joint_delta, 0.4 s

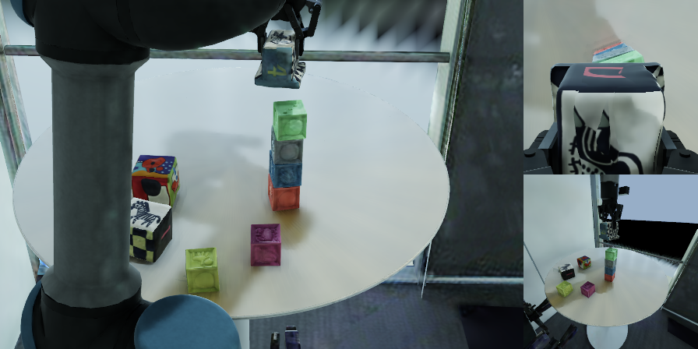R joints -202 -77 82 -95 -90 -13, 596 -99 337, 0 0 -100, -17 -99 0, 50. Camera -562 -97 873, 82 2 -57, 3 -100 0

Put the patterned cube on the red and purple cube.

R649555600344503513499
